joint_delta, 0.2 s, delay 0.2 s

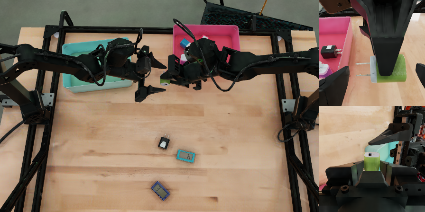R joints -17 100 58 6 -14 81, 107 8 131, 2 81 -58, 1 58 81, 29. L joints 23 96 43 26 21 11, 109 21 128, -2 -91 -42, -100 2 0, 74. Camera -224 27 899, 29 0 -96, 2 -100 0

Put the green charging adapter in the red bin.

R396441515308470538471 L357407464391402495478
